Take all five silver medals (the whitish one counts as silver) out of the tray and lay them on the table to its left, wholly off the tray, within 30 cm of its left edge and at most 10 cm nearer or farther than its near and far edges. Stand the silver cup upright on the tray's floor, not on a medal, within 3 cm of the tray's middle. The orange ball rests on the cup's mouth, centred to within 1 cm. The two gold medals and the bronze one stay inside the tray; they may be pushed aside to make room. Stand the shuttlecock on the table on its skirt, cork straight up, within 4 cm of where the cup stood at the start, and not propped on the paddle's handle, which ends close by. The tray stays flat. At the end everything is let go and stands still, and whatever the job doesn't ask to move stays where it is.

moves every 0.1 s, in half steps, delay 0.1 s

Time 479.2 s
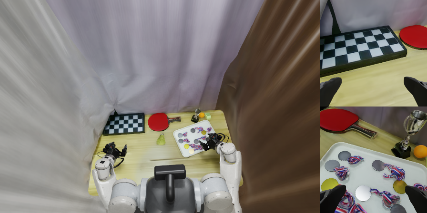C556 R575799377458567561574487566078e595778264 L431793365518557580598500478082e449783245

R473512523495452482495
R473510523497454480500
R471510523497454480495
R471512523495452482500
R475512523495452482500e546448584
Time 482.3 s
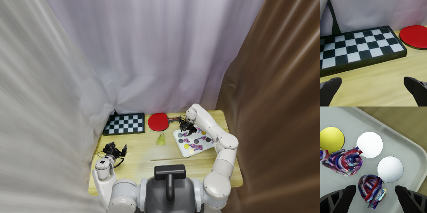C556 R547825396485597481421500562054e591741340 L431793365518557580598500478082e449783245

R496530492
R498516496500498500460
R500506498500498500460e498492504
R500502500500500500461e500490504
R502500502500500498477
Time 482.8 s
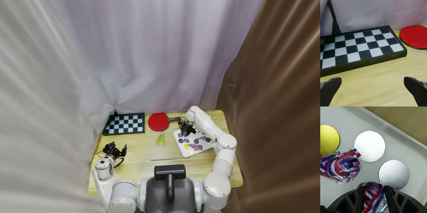C556 R547828395485597481421500561025e591742340 L431793365518557580598500478082e449783245

R502500502500500500477
R500500500500500500477
R498482498
R498464498
R494440500
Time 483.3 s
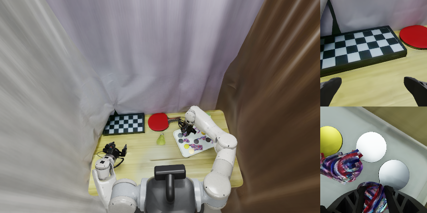C556 R547825395486597480421501561025e592740341 L431793365518557580598500478082e449783245

R492430498
R494454500e514466503
R498484502e506478504
R506500500
hold
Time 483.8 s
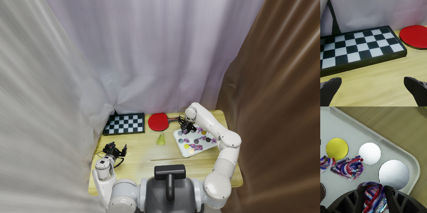C556 R546816395485597480421500561025e594735341 L431793365518557580598500478082e449783245

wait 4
R474484495500506500490
R447466489500510500490
R413448480500514502490
R393440477502518502490
R377456474502518500490e459474524
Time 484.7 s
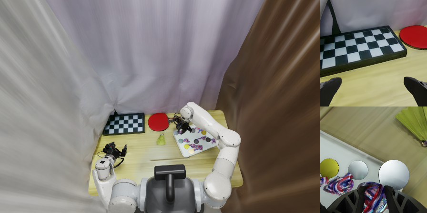C556 R531808391483597483429500571025e590733343 L431793365518557580598500478082e449783245

R370476470500518500490e443478529
R372492468500518500490
R372498470500518500490
R370500468500518500490
R368500468500520500490
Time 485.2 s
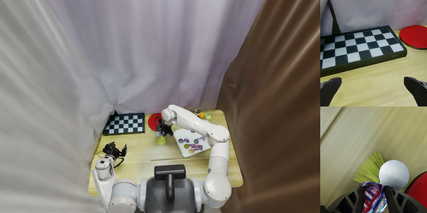C556 R499804384480597486443500582025e575732348 L431793365518557580598500478082e449783245

R382522472500518502490
R393544473500516502490
R439572483498512500490
R473586489
R502584498
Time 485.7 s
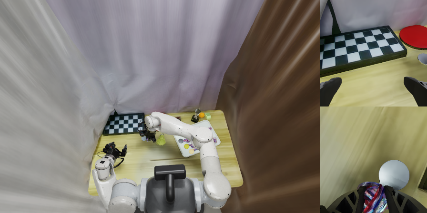C556 R478816380478597489453499588025e558738348 L431793365518557580598500478082e449783245

R500570494
R500550498
R500538498
R500518498500500500524
R500508498500500500524
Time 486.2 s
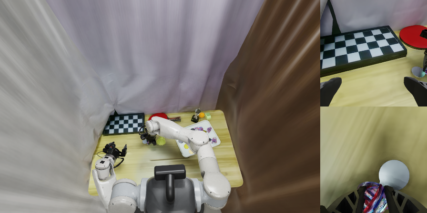C556 R478828379478597489453500588027e556744346 L431793365518557580598500478082e449783245

R500502500500498500520
hold
hold
hold
hold
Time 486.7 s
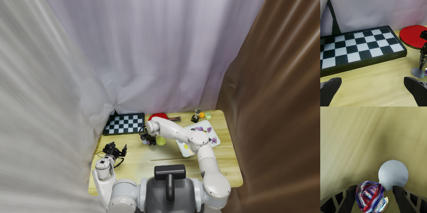C556 R478828379478597489453500588047e556743347 L431793365518557580598500478082e449783245

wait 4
R500476500
R500452500
R510416503500504500500
R520396505
R563424509502520506500
R601460509502538510500
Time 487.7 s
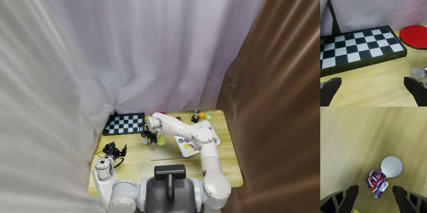C556 R484811379477597490459500591047e567739347 L431793365518557580598500478082e449783245

R628488506500546508500
R620490500498542508500
R622496500498542508500
R624498504500542510500e612528424
R622498502500540508500e602524417
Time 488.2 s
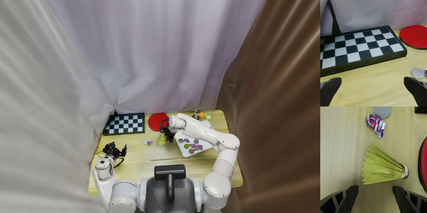C556 R517810381469595501497499600047e598741336 L431793365518557580598500478082e449783245

R622500504500540508500
R612500502500536508500
R608502503500532506500
R590500504500528504500
R580500504500526504500
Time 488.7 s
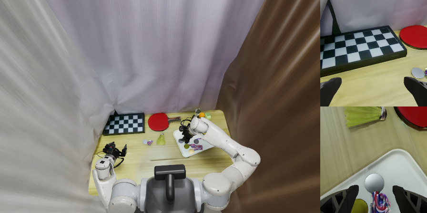C556 R545810382466593511528499596047e616742318 L431793365518557580598500478082e449783245

R560500503500520504500
R552500503500518502500
R526498503500510502500
R510498502
hold
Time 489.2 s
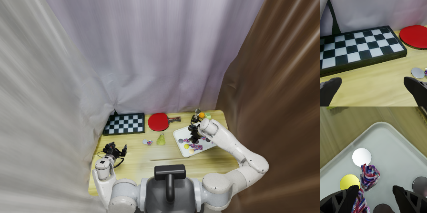C556 R555811382466593514539500592047e621740311 L431793365518557580598500478082e449783245

R500496502
R500496502
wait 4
R492518502
R486536503
R478556501
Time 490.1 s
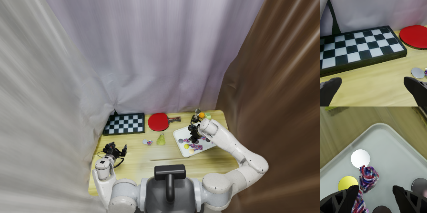C556 R553813383465592515540500592047e620742311 L431793365518557580598500478082e449783245

R478564501
R480560501
R484550503
R488538503
R490530500
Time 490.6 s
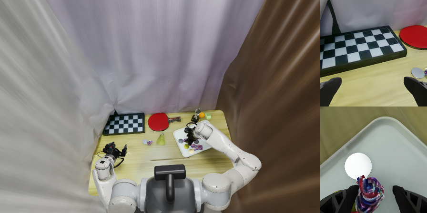C556 R549826385465592515540500592047e616748314 L431793365518557580598500478082e449783245

R496516500500500500460
R500508498500500500460
R502502498500500498467
R502502500500500498478
R502502500500500500478
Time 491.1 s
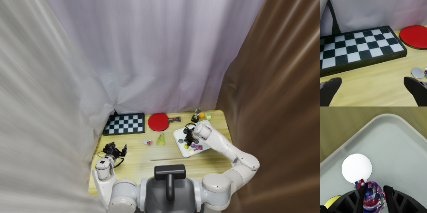C556 R548827385465593515540500592024e615749314 L431793365518557580598500478082e449783245

R500502500500500500478
R500484498
R498464496
R494440498
R492428498
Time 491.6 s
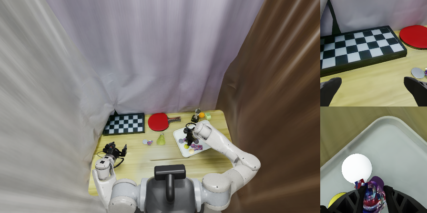C556 R548822384466593515540500592024e616748314 L431793365518557580598500478082e449783245

R494452502
R494482504
R498498500
hold
R474484491
R449472485
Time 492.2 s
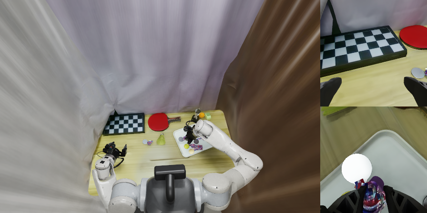C556 R547816383466593515541500591024e617744316 L431793365518557580598500478082e449783245

R411458474500496502490
R396456469
R388468466502492498490
R388482466504494496490
R382492460502494498490
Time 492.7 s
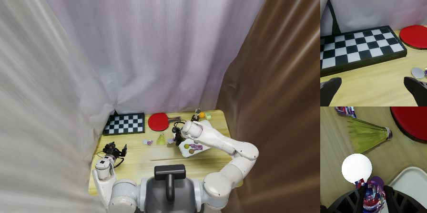C556 R521808375465592514539501592024e609737328 L431793365518557580598500478082e449783245

R384496458502494498490
R382500458
R380500458
R392518463498496500490e410514543
R402534467e413514532
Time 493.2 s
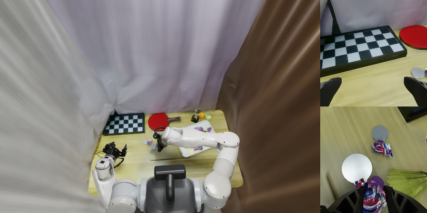C556 R491808365465593513536500593024e590738342 L431793365518557580598500478082e449783245

R443558483
R471574489
R496576494
R498564494e482498507
R500546498e485482511
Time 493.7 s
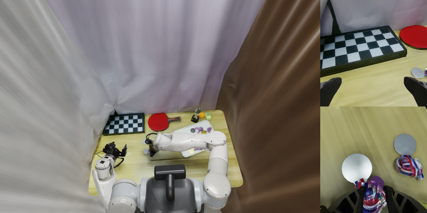C556 R482824362464593513536501593024e579742345 L431793365518557580598500478082e449783245

R504532502
R502516500502498500524
R500506498500498500524
R498502498500500500520
hold
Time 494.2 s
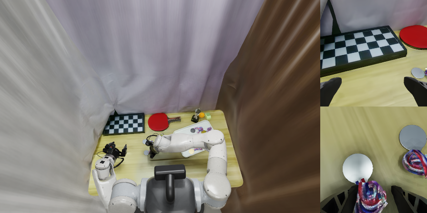C556 R483828363465593514536500593046e577741346 L431793365518557580598500478082e449783245

hold
hold
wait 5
R500474500
R500448500
R525422511500496500500
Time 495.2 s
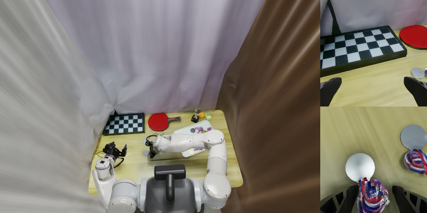C556 R483824362465593513536500593046e580738345 L431793365518557580598500478082e449783245

R553414515e554418503
R591442524502492498500e578416488
R619474524504486496500
R639496523502488494500
R635496523500488494500
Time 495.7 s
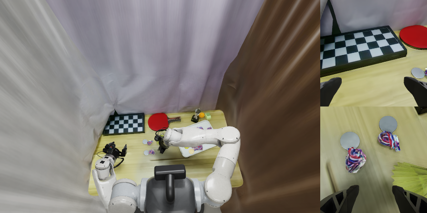C556 R506812366466593510527500596046e596723341 L431793365518557580598500478082e449783245

R633496523500488494500
R635494525500488494500
R635494523500488496500
R636494527502490496500
R637496525500490494500
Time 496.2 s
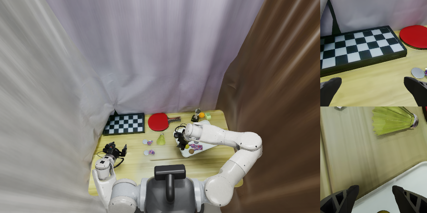C556 R539811371468595505514499599046e614714327 L431793365518557580598500478082e449783245

R635496525500490494500
R636496527502490494500e539506444
R635496525500490494500e535514448
R633494525500490496500
R634494527500490496500
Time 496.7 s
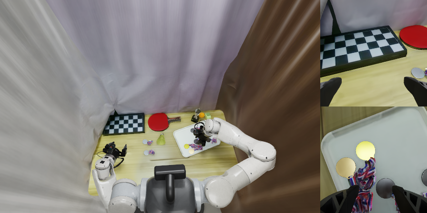C556 R572810377472596501502500600046e622713316 L431793365518557580598500478082e449783245

R627496524500492496505
R619496522500492494505
R601496517500492494500
R589498516500494496500e504516494
R571498511500496498500e504518494
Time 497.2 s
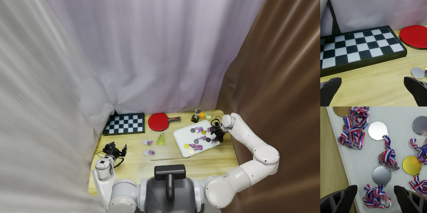C556 R599809382475597498492500600051e624714312 L431793365518557580598500478082e449783245

R557500509500498498500
R530500507
R512500503
hold
hold
